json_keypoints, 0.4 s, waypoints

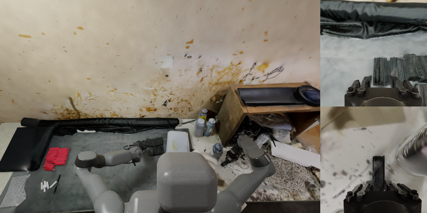R 447 -557 17, -7 11 -99, 87 50 0, 26. L 586 197 50, 64 6 -77, 9 -100 -1, 42. Camera -113 36 1359, 67 -2 -75, -3 -100 1
{"right": {"points": [455.5, -570.2, 136.2, 427.3, -568.3, 17.3, 467.3, -545.2, 17.2]}, "left": {"points": [510.1, 189.6, 142.5, 589.3, 166.3, 50.0, 583.4, 228.3, 50.3]}}

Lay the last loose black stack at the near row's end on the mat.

{"right": {"points": [455.4, -569.7, 135.9, 439.0, -560.7, 16.9, 456.4, -550.8, 17.0]}, "left": {"points": [507.4, 188.9, 166.7, 587.2, 165.3, 74.8, 581.2, 227.8, 74.9]}}
